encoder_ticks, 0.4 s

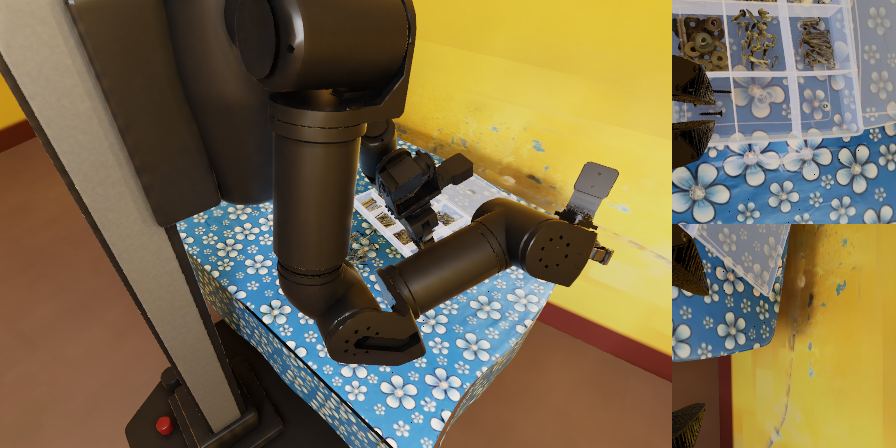R joints 7 -8 -18 -115 12 44 43, 488 -341 120, 78 21 -59, 28 -96 3, 92. L joints -58 1 -107 -87 123 -4 75, 310 -151 27, 34 -6 -94, -17 -99 0, 13. Camera -205 -534 697, 42 59 -69, 81 -58 0
2125,1952,1839,738,2186,2552,2533,92,1392,2056,832,1063,3447,2001,2897,13

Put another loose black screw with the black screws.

2125,1952,1839,738,2186,2552,2533,92,1385,2061,841,1042,3451,2000,2915,11
